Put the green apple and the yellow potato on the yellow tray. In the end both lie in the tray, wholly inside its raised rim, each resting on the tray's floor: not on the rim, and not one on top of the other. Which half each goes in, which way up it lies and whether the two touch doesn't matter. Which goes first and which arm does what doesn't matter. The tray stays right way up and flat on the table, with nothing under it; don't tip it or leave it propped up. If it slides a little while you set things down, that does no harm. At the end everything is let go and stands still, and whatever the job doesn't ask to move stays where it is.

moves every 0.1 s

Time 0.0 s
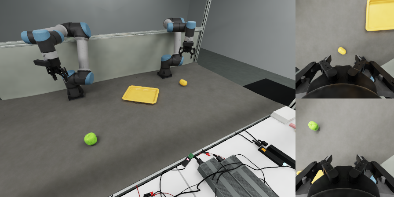C537 R354610440499600499405499530085 L594610556502600500404502527085

R508506491500502500500
R516512481500504500500
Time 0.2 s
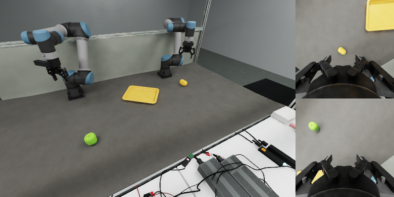C537 R355611439499600498405499531085 L594610556502600500404502527085

R529522467500507500500
R535526459500508500500
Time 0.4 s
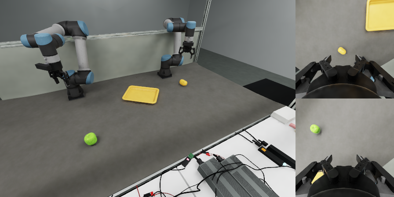C537 R361614432499600498406500535085 L594610556502600500404502527085

R542531453501510500500
R543532451501510500500
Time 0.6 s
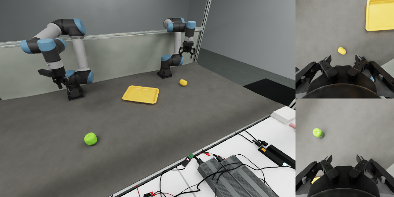C537 R368620424499600499409500541085 L594610556502600500404502527085

R544533450501511500500
R544533450500512499500
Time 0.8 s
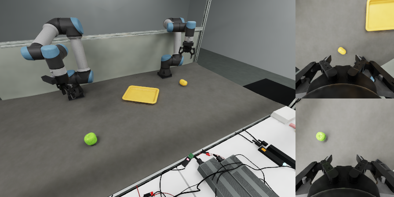C537 R376626414499600499412500547085 L594610556502600500404502527085

R544533450500513499500
R545534451501513499500
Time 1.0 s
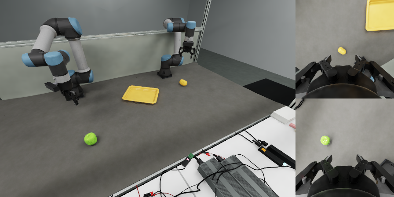C537 R384632405500600499416500554085 L594610556502600500404502527085

R545534451501512500500
R544535451501512500500
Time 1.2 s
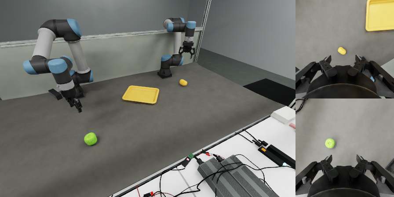C537 R392638396500600499421500561085 L594610556502600500404502527085

R543538452500511500500
R541542454501510500500
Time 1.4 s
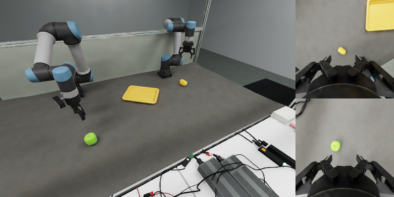C537 R400644387500600499425500566085 L594610556502600500404502527085

R535546462501509500500
R530548468501508500500
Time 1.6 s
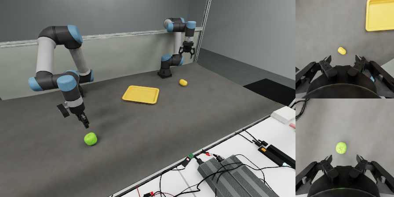C537 R406652380500600500429500570085 L594610556502600500404502527085

R518542481500506500500
R511536490500504500500
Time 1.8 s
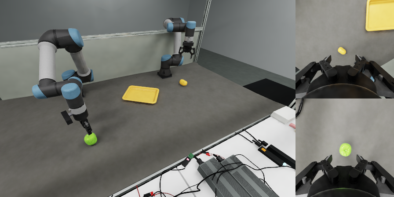C537 R409659376500600499431500573085 L594610556502600500404502527085

R503520499
R502511501
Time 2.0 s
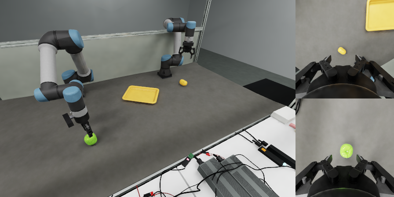C537 R410663376500600499432501574085 L594610556502600500404502527085

R500503502
R500503502
R500503502
R500503502
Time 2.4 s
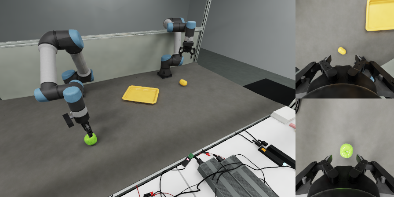C537 R410663376500600499432500574085 L594610556502600500404502527085

R500502502
R500501502
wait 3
R499510502
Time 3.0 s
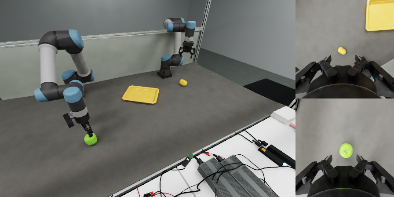C537 R410664376500600500432500574085 L594610556502600500404502527085

R497519504
R496531505
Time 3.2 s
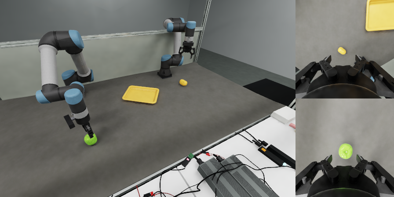C537 R410668377500600500432500574085 L594610556502600500404502527085

R496536504501500500500
R497537502
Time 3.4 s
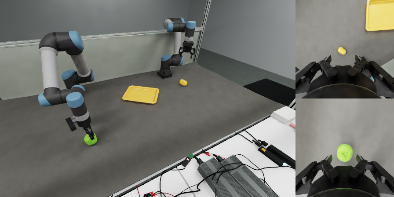C537 R409674378500600500432500574085 L594610556502600500404502527085

R498534500
R499524499
